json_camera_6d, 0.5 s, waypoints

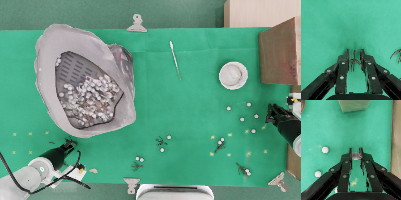R 425 26 818, 9 -38 92, 100 4 -8, 13. L -302 180 915, 6 -9 99, -53 84 11, 20. Camera 889, -6 10 -99
{"right": {"position": [0.425, 0.026, 0.818], "rotation": [0.006, -0.925, -0.381, 0.996, 0.041, -0.083], "gripper": 0.013}, "left": {"position": [-0.302, 0.180, 0.915], "rotation": [0.845, 0.535, -0.003, -0.531, 0.840, 0.110], "gripper": 0.020}}

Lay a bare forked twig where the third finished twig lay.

{"right": {"position": [0.418, 0.069, 0.814], "rotation": [0.032, -0.981, -0.189, 0.997, 0.045, -0.062], "gripper": 0.000}, "left": {"position": [-0.299, 0.181, 0.912], "rotation": [0.848, 0.530, -0.003, -0.527, 0.843, 0.109], "gripper": 0.000}}
